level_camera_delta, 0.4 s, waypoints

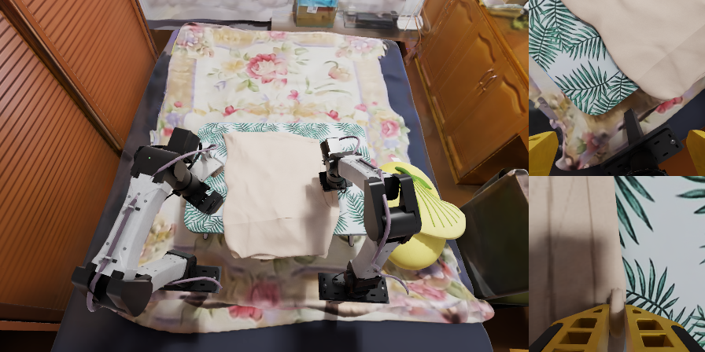R 256 890 467, 20 96 20, 97 -22 6, 9. L -174 696 340, 16 97 19, 79 -1 -62, 93. Camera 1198, 0 87 50, 100 0 0

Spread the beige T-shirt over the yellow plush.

R559431516512503477491 L500500500500500500501
